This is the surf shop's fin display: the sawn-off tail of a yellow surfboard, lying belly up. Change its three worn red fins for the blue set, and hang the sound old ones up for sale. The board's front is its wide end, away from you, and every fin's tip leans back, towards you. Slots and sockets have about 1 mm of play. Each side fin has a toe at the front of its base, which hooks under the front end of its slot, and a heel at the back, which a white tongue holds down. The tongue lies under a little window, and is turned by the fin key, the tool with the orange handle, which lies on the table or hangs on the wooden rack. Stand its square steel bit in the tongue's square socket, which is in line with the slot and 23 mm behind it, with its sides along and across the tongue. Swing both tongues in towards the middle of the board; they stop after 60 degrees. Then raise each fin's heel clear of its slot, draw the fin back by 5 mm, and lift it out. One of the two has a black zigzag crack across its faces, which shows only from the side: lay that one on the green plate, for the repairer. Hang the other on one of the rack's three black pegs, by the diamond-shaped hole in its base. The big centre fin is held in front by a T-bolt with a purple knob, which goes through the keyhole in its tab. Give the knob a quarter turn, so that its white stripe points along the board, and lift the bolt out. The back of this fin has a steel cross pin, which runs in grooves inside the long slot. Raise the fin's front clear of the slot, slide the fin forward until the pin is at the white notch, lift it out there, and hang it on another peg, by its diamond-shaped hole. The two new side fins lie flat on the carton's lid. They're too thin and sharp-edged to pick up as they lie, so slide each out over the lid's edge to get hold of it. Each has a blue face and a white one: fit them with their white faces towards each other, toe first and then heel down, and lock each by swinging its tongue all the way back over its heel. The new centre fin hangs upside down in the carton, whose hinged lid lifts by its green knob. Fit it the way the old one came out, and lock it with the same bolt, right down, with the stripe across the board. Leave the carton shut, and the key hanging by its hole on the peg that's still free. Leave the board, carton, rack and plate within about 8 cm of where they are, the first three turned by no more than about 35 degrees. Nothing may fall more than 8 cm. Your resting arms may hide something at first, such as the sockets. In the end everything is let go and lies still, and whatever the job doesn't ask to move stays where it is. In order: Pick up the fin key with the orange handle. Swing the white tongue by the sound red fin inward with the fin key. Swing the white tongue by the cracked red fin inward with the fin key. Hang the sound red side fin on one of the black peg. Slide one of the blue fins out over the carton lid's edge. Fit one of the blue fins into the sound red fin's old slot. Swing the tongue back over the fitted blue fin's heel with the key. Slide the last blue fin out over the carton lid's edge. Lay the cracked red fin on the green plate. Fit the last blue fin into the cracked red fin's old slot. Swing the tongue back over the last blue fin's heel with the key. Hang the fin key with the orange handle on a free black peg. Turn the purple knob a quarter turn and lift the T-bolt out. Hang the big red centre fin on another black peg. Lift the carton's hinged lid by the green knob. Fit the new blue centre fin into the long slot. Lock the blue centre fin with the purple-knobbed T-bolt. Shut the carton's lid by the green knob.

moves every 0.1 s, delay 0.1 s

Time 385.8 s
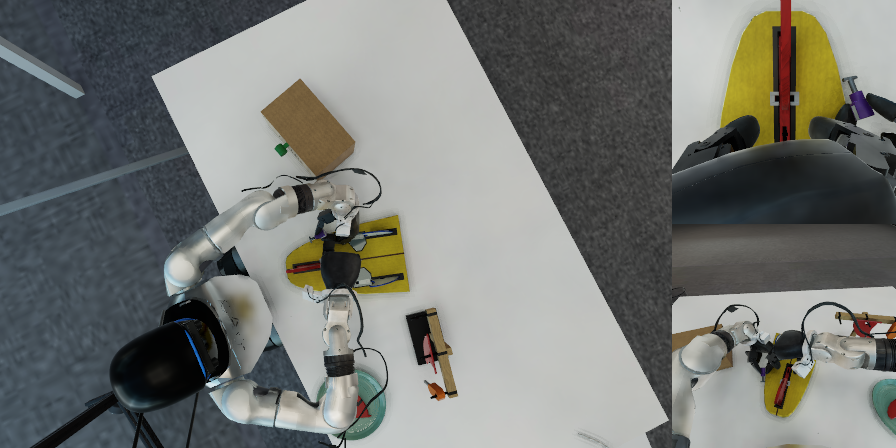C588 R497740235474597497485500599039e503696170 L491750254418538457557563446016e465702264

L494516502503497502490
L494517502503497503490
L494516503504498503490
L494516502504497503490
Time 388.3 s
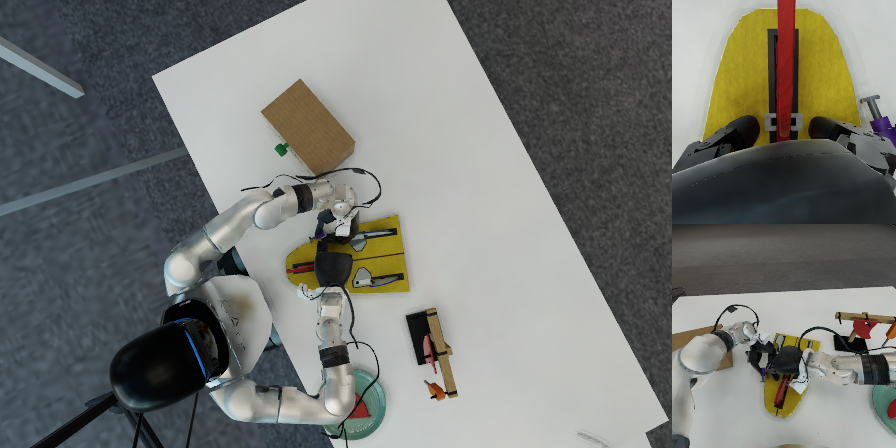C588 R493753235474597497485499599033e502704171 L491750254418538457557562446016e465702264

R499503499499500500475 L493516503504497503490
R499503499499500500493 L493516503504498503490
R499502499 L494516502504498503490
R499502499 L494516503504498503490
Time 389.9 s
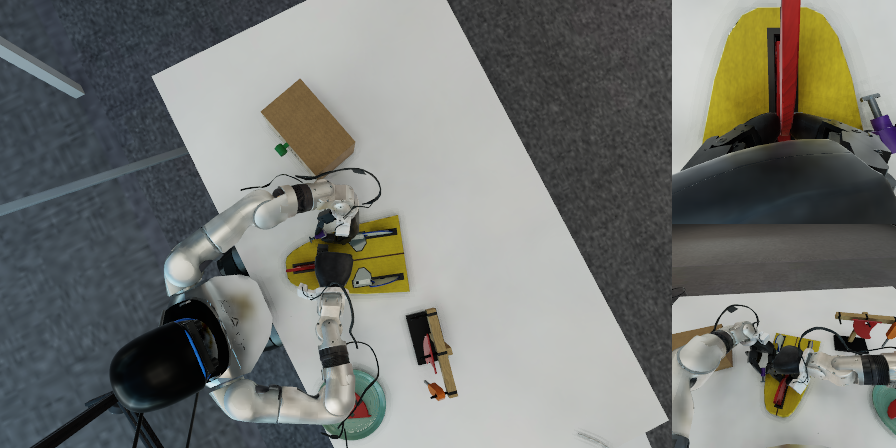C588 R493753235474597498486499599006e502704171 L491750254418538457557562446016e465701264

R499503499 L493516503503497503490
R499503499 L493516503503497503490
R499502499 L493516502503498503490
R499502499 L493516503504497503490
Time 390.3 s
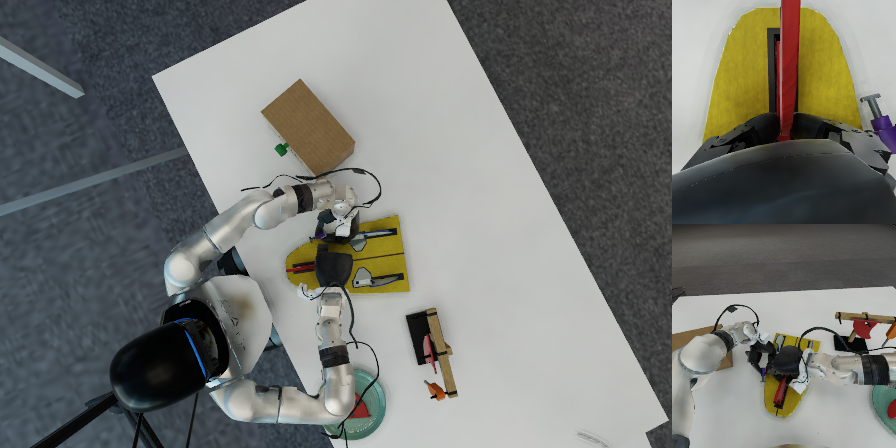C588 R493753235474597498486499599006e502704171 L491750254418538457557562446016e465702264

R499503499 L493516503504497503490
R498500499499499496499 L493516502504498503490
R497498499500500492499 L493516503504498503490
R496496498501500489499 L493516503504498503490
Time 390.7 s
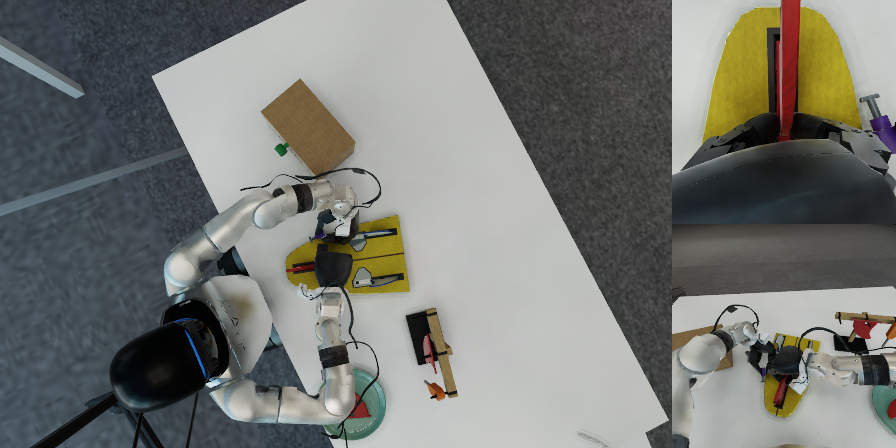C588 R493753235476597498486499599006e502704171 L491750254418538457558562447016e464702264

R496494498501499488499 L494516503504498503490
R497494498501499487499 L493516503504498504490
R497494498501499487499 L493516503504498504490
R498494499501499486499 L493516503503497503490
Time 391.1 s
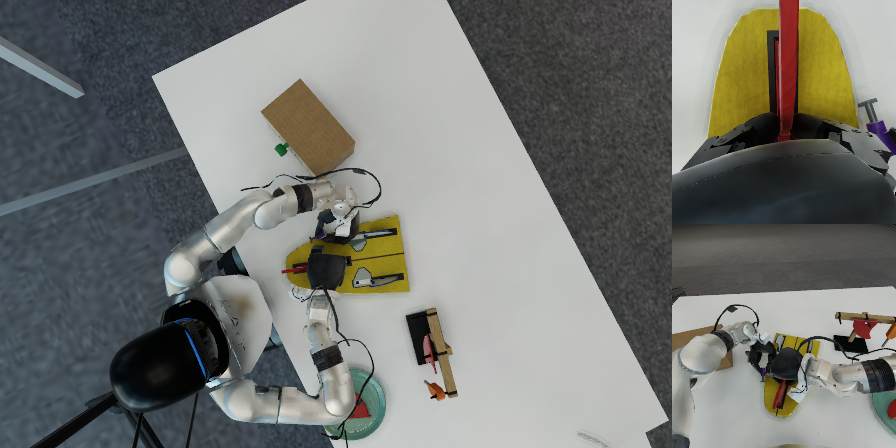C588 R492751234489599501486498599006e502704171 L491750254418538457557562446016e465702264

R498495499501499486499 L493516502503497503490
R498495499501499486499 L493516502503497503490
R499495499501500487499 L493516502503497503490
R504496499500500491499 L493516502504497504490
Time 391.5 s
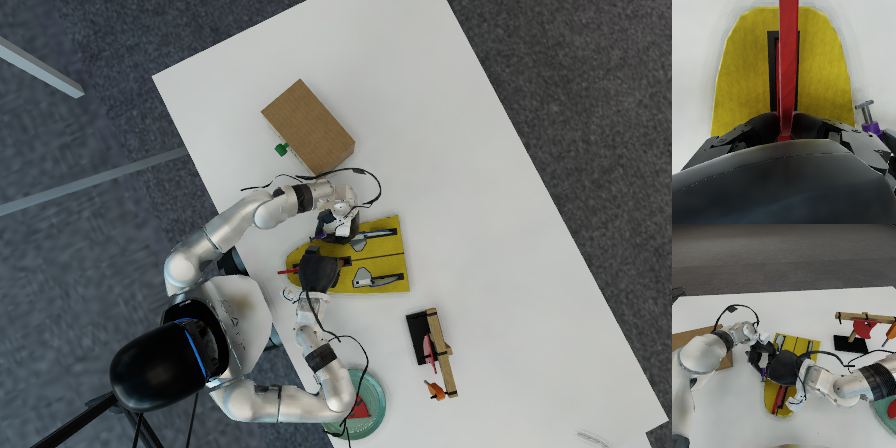C588 R491749234503600503485498599006e502703173 L491750254418538457557562446016e465702264

R509498500500500495499 L493516502504498504490
R512499501 L493516503504498504490
R515500501 L493516503504498504490
R515499502 L493516503504497503490
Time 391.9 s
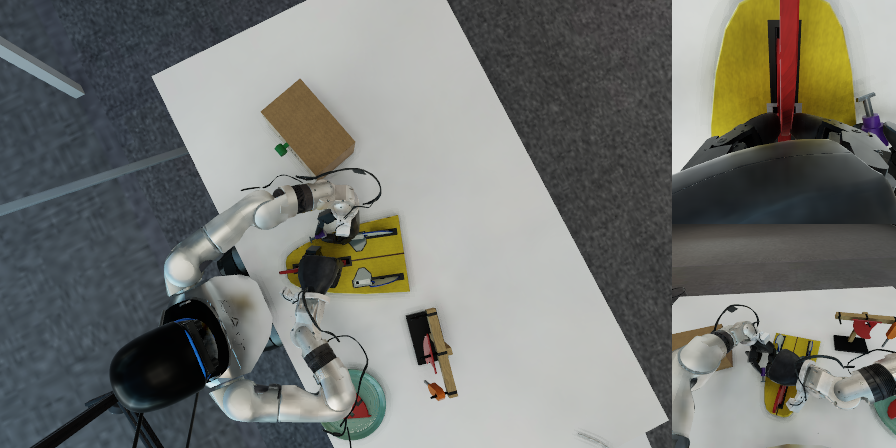C588 R493748234508600503485498599006e502703173 L491750254418538457557562446016e465702264

R515499502 L493516503503497503490
R515499502 L493516502503498503490
R515499502 L493516503504498504490
R514498502 L493516503504497504490
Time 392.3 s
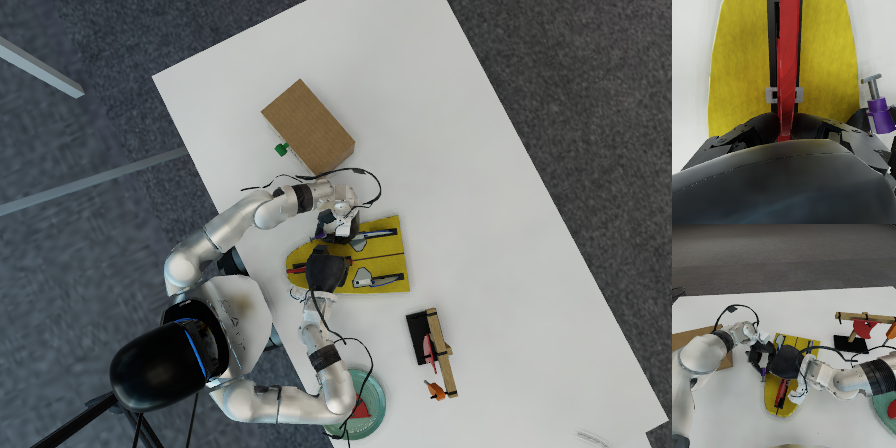C588 R497749235508600503485498599006e502702172 L491750254418538457557562446016e465702264

R513498501 L493516503504497503490
R511498501 L493516503504497503490
R511498501 L493516502503498503490
R512498502 L493516503504498504490
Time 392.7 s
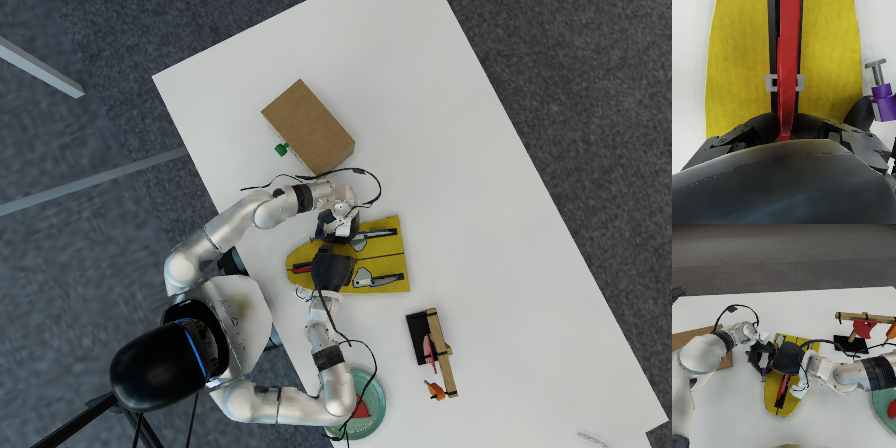C588 R500749235508600503484498599006e503701172 L491750254418539457558562446016e465702264

R512498501 L493516503504498504490
R509497501 L493516503504497504490
R506497501 L493516503503497503490
R505497500 L493516503503497503490
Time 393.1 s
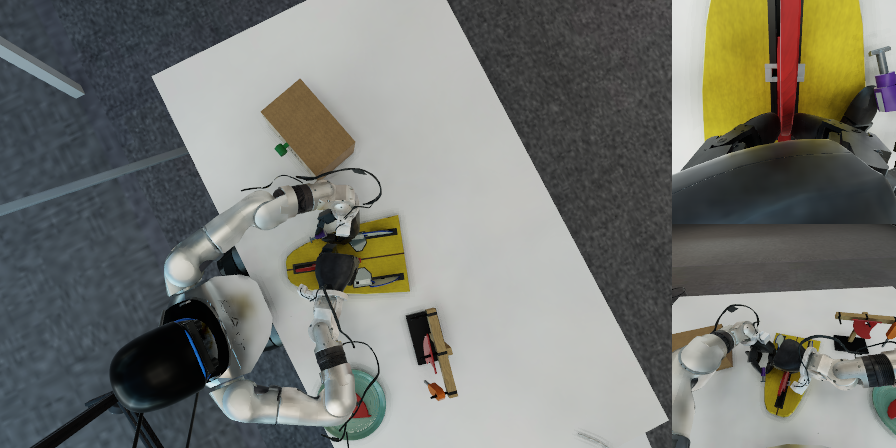C588 R502749236508600503484498599006e503701172 L492750254418538457557562446016e465702264

R504497500 L493516502503497503490
R504497500 L493516502503497503490
R504497500 L493516502503498503490
R505497500 L493516503504498504490
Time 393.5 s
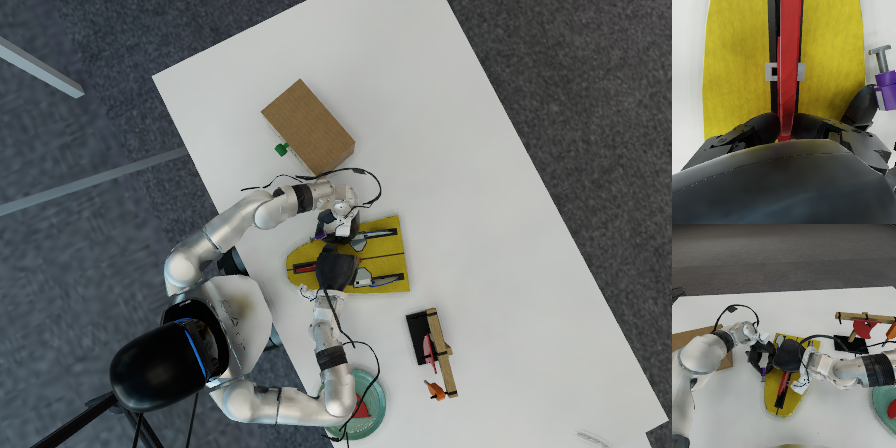C588 R502749236508600503484498599006e503701172 L492750254418538457558562446016e465702264

R504498500 L493516503504497504490
R504497500 L493516503504497503490
R504497500 L493516502504497503490
R505498500 L493516502504498504490
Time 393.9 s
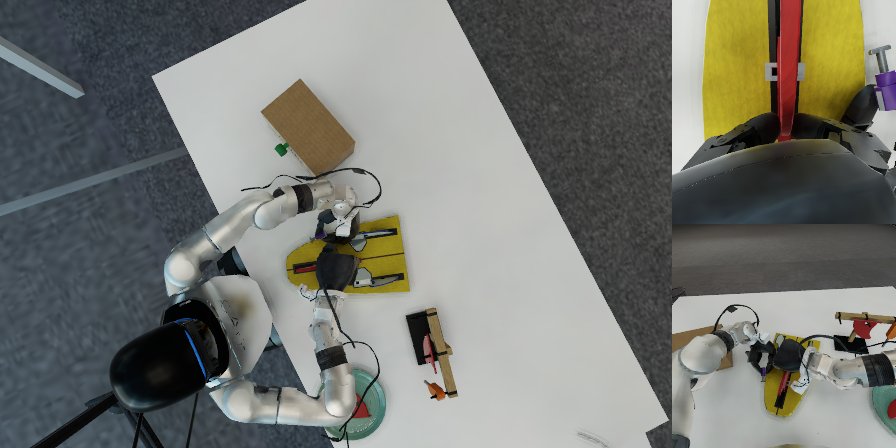C588 R502749236508600503484498599006e503701172 L492750254418538457558562446016e465702264

R505497500 L493516503504498504490
R504497500 L493516503504498504490
R504497500 L493516503503497503490
R504497500 L492516503503497503490
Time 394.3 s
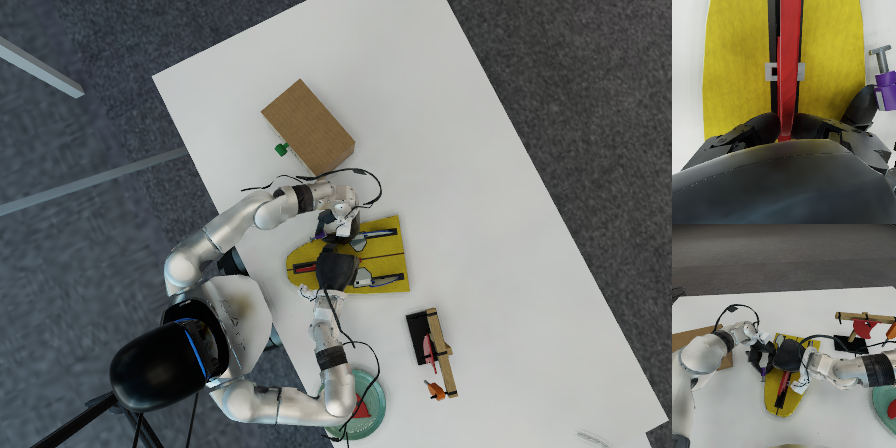C588 R502749236508600503484498599006e503701172 L492750254418538457557562447016e465702264

R503497500500501496499 L493516503503497503490
R501497500500501493499 L493516502503498503490
R503498500500501494499 L493516503504498504490
R504499500500500496499 L492516503504498504490
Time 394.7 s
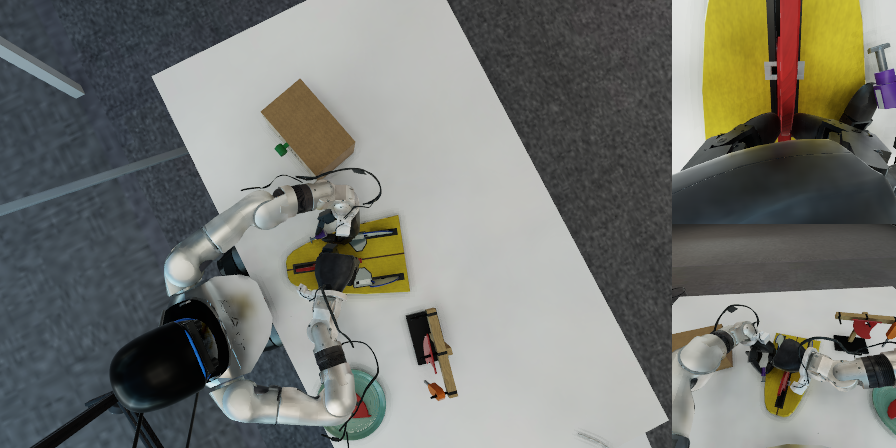C588 R502749236511599504485498599006e503701172 L492751254418539457558562446016e465702264

R506499500 L492516503504497504490
R507499501 L492516503503497504490
R509499501 L492516503504498504490
R510499500 L492515503504498504490
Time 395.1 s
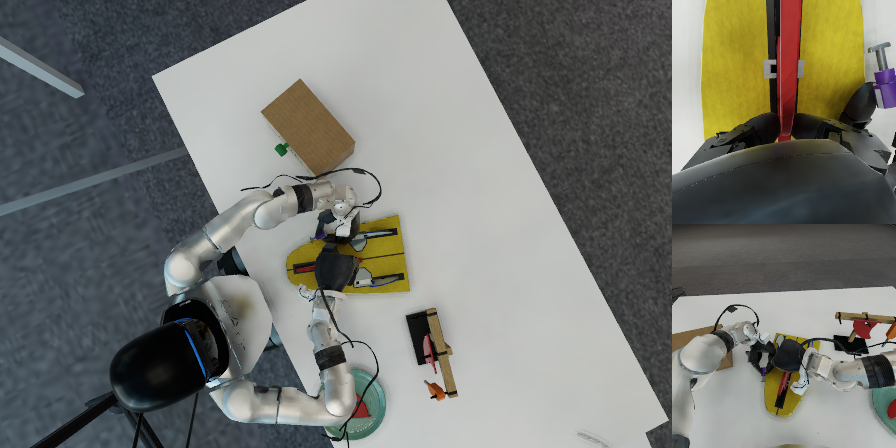C588 R503749236512599504484498599006e503701172 L492751254419539457558562446016e465702264

R507498500 L492516503504498504490
R505498500 L492516503504498504490
R505498500 L492516503504498504490
R505498500 L492516503504498504490
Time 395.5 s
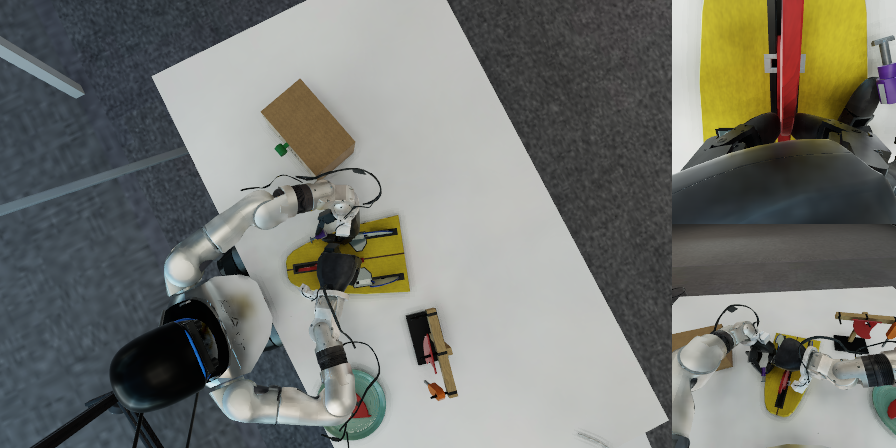C588 R504749236512599504484498599006e503701172 L492751254419539457558562447016e465702264

R505498500 L492516503503498504490
R505498500 L492516503504498504490
R504498500 L492516503504498504490
R503498500 L492516503504497504490
R502498500 L492516503504497504490
R502499500 L492516503504498504490
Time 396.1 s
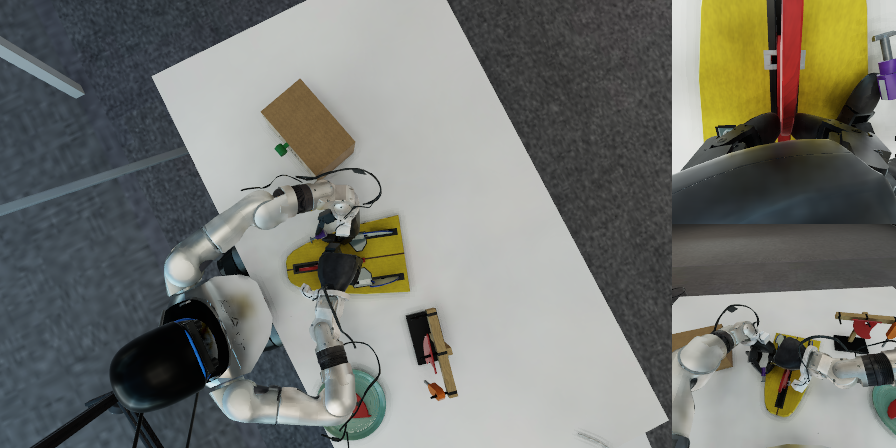C588 R504749236513599504484498599006e503701172 L492751254419539457558562447016e465702264

R502498500 L492516503504498504490
R503498500 L492516503504498504490
R503499500 L492516503504498504490
R503499500 L492516503504498504490
R502498500 L492516503504498504490
R502498500 L492516503504498504490
R502498500 L492516503504498504490
R504498500499501500499 L492516503504498504490
R505497500499501501499 L492516503504498504490
R506497500499501502499 L492516503504498504490
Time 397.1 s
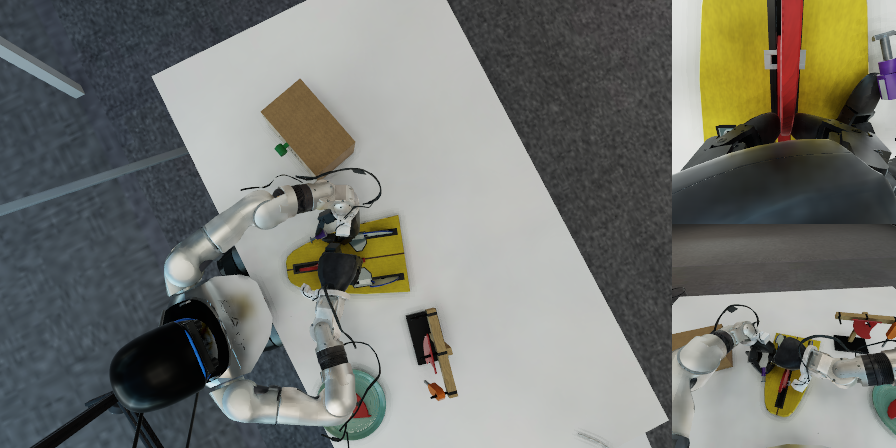C588 R504749236512599504484498599006e503700172 L492751254419539457558562447016e465702264

R507496501499501503499 L492516503504498504490
R507495501 L492516503504498504490
R507494501500501502499 L492516503504498504490
R506492501 L492515503504498504490
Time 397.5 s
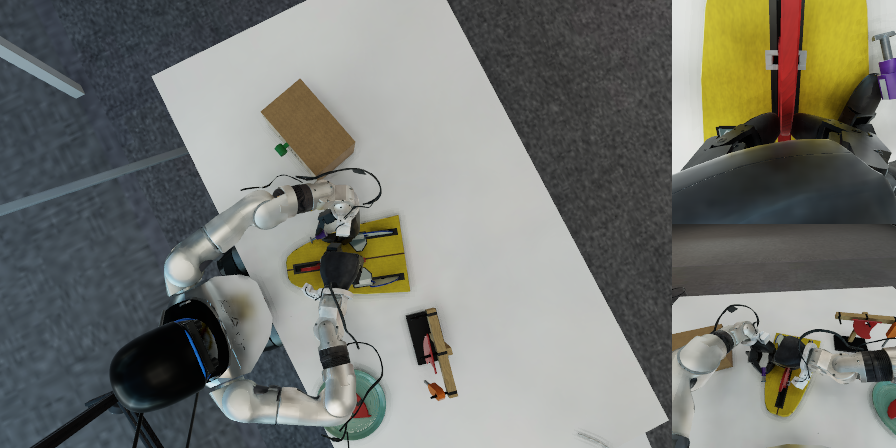C588 R505749236508600502483500599006e503700172 L492751254419539456558562447016e465702264

R506491501 L492515503504498504490
R505489501 L491516503504498504490
R504488502 L490515504503499505490
R503487502502501498499 L490515504503499505490
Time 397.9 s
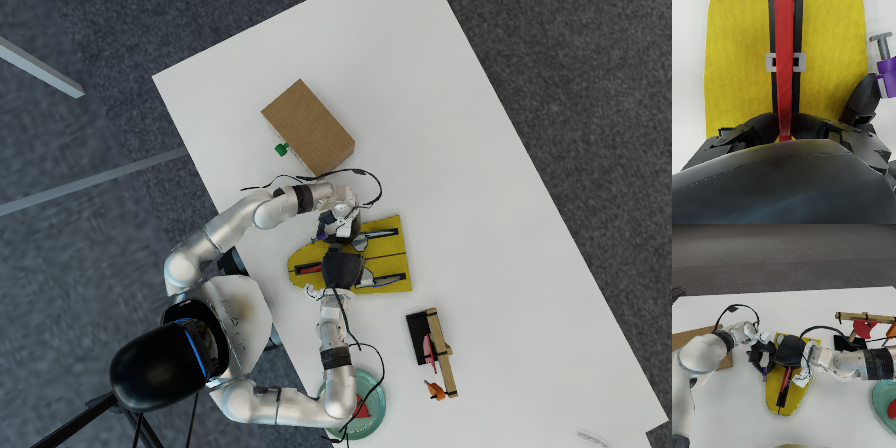C588 R505748235506600500484501599006e503699172 L492751253420540456559561447016e465702264

R503486503503501498498 L490515505504499506490
R504486503503501498498 L490515504504498506490
R504485503503501498498 L489515505504498506490
R505486504503501498498 L488515505504498506490
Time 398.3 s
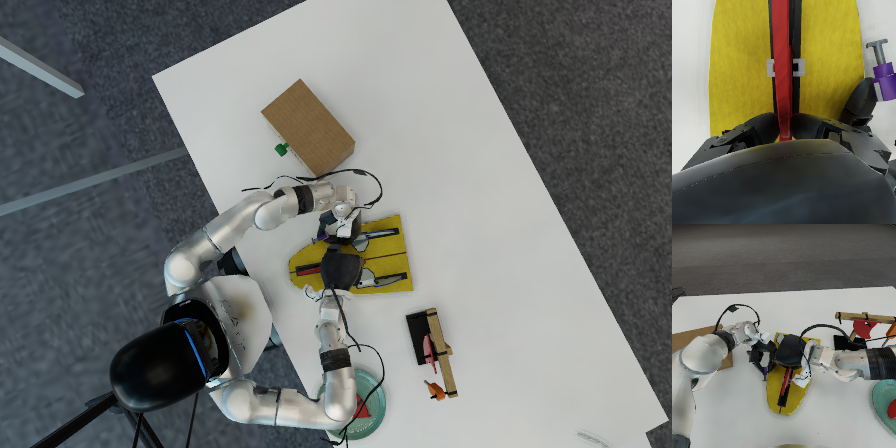C588 R504747235505600499484501599006e503698171 L493751253420540456559561447016e465702264

R505488504503501497498 L488515505504499506490
R506489505504501497498 L488515505504499506490
R506489505504501497498 L488514506504499507490
R507489505504501497498 L488514506504499507490
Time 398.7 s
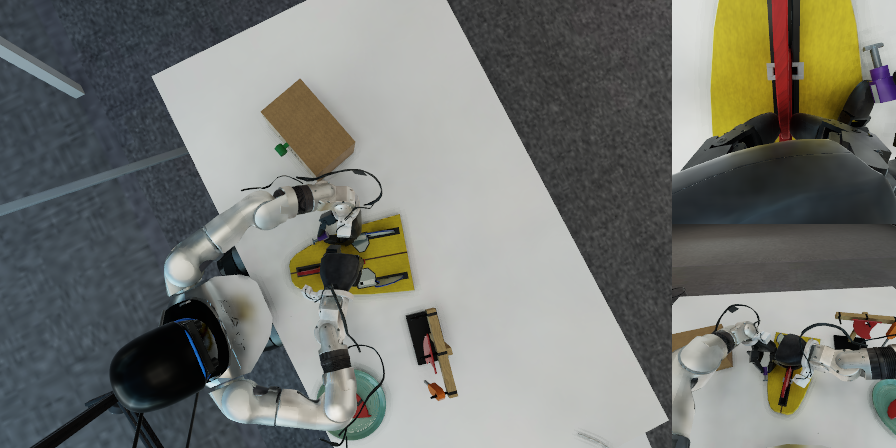C588 R504746234505600499484502599006e503698171 L493751253420541455560560447016e465702264

R507490505504501497498 L488514506504499507490
R506490505504501497498 L487515506504499506490
R506490505504501497498 L487515506504499506490
R506490505504501497498 L487515506504499507490
